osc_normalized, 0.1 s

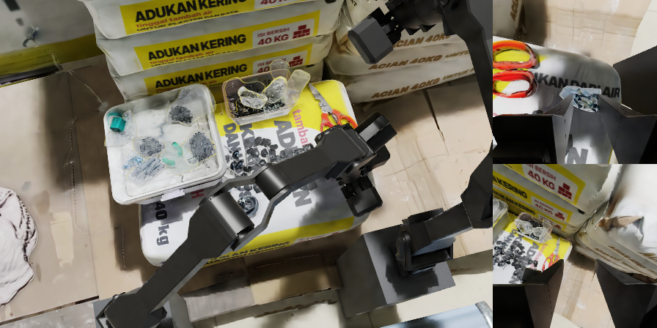R 349 -271 379, 52 0 -85, 37 -90 23, 39. L 199 -224 46, 7 -31 -95, -99 -16 -2, 26. Camera -86 79 1025, 35 -9 -93, -25 -97 0

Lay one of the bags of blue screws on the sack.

[0.000, 0.000, 0.000, 0.000, 0.000, 0.000, 0.06, -0.007, 0.001, -0.004, -0.003, 0.006, 0.000, 0.54]
